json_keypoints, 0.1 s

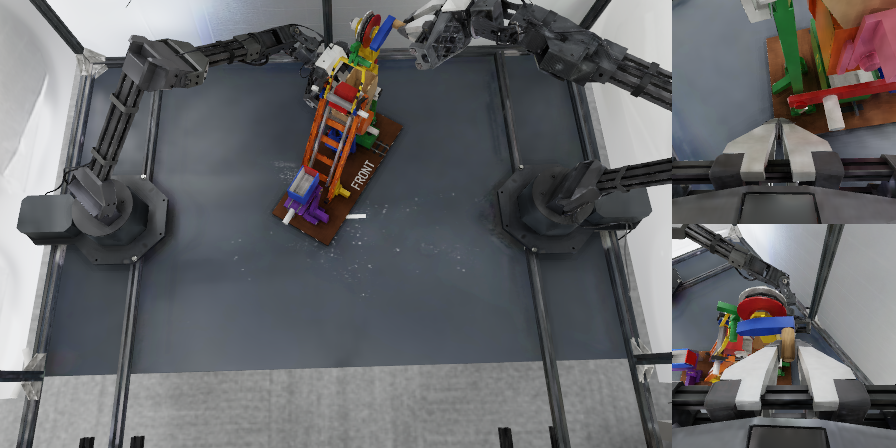R 236 -140 322, 47 70 -53, 83 -55 0, 14. L 296 -48 21, -36 -67 -65, -77 61 -20, 1. Camera -319 -13 968, 30 1 -95, -2 -100 -1
{"right": {"points": [180.0, -225.0, 386.3, 222.0, -131.2, 322.1, 250.1, -149.7, 322.1]}, "left": {"points": [339.9, 32.3, 98.9, 288.3, -41.5, 18.9, 304.5, -54.3, 23.1]}}

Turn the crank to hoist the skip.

{"right": {"points": [171.7, -220.8, 400.3, 218.8, -127.6, 340.4, 235.6, -138.3, 340.3]}, "left": {"points": [339.3, 34.8, 86.8, 287.0, -36.8, 5.3, 303.0, -49.7, 9.0]}}
